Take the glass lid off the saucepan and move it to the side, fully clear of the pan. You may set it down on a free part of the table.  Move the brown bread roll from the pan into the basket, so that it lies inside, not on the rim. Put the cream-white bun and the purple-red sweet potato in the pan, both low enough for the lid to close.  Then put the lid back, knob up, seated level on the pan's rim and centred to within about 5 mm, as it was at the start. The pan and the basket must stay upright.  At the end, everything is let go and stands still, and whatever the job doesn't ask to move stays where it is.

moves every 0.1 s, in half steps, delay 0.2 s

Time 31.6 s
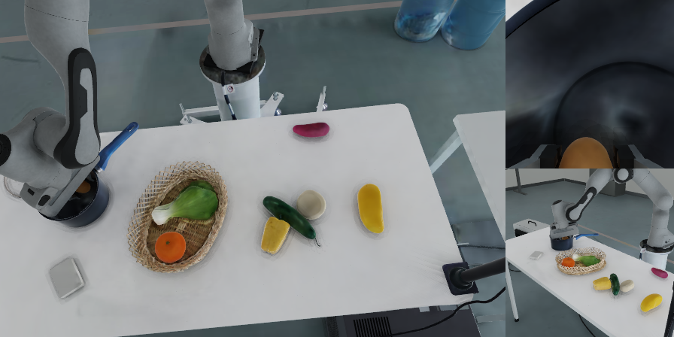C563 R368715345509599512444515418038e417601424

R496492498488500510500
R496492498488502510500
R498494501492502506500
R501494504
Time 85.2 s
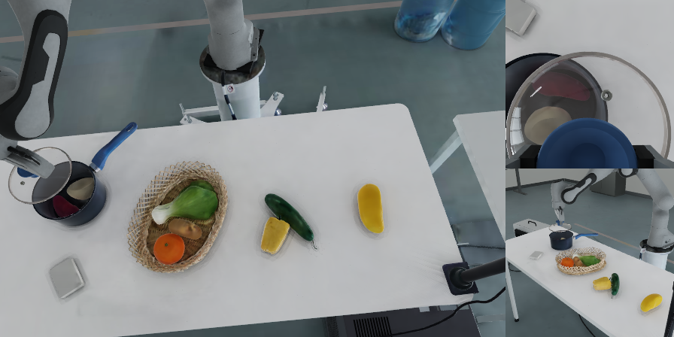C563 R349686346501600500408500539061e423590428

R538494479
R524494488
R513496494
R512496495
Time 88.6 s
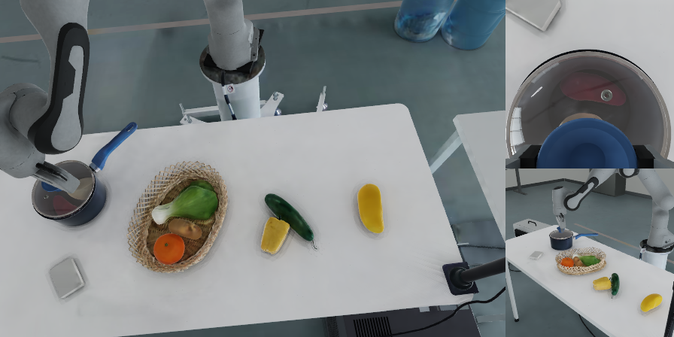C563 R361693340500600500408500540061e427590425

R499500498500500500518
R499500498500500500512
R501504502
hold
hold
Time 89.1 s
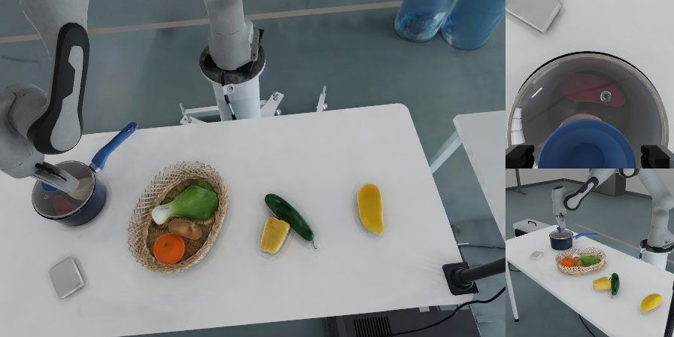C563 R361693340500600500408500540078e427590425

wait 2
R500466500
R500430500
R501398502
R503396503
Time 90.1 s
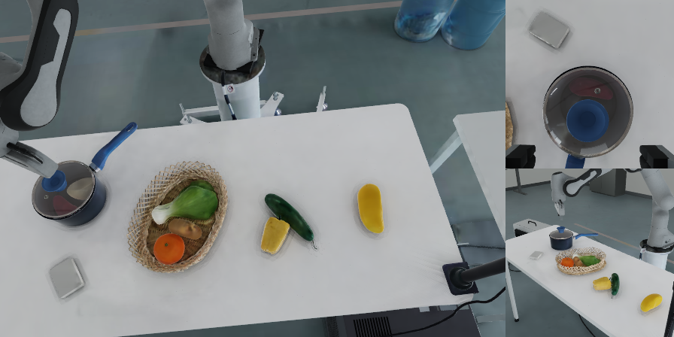C563 R361669339500600500408500540077e431583430

R502508499
R499504498
hold
hold
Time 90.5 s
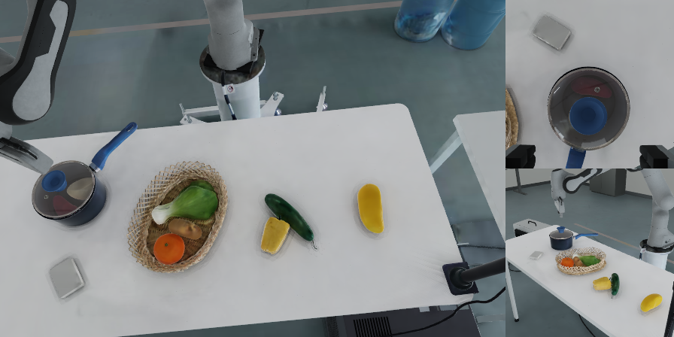C563 R361666339500600501408500540077e432582431

hold
hold
hold
hold
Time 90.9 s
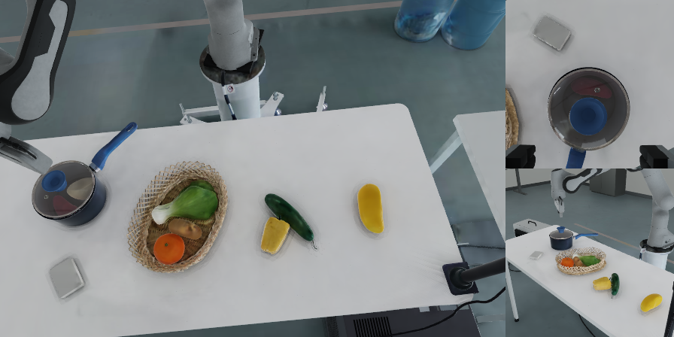C563 R361666339500600500408500540077e432582431

hold
hold
hold
hold
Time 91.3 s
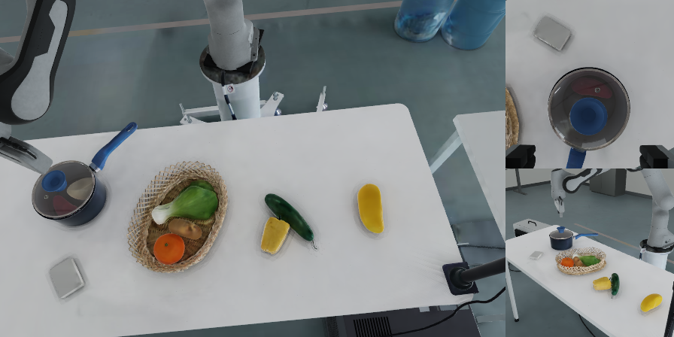C563 R361666339500600500408500540077e432582431

hold
hold
hold
hold
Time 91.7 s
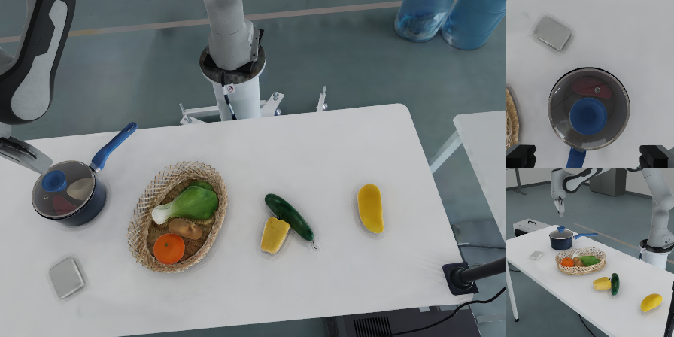C563 R361666339500600500408500540077e432582431

done
